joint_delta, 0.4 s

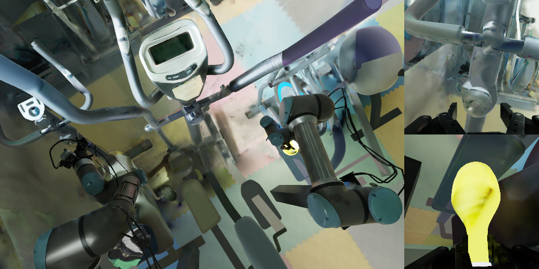R joints 65 22 74 -147 -132 -217, 255 -555 397, -71 -41 -57, 48 -88 3, 30. L joints 81 -24 93 -214 -72 -197, 811 486 896, 80 20 -56, 28 -96 6, 68. Camera 359 74 2074, 16 -10 -98, -52 -85 0

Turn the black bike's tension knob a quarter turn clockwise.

R500500500500500500470 L502502500500499501501
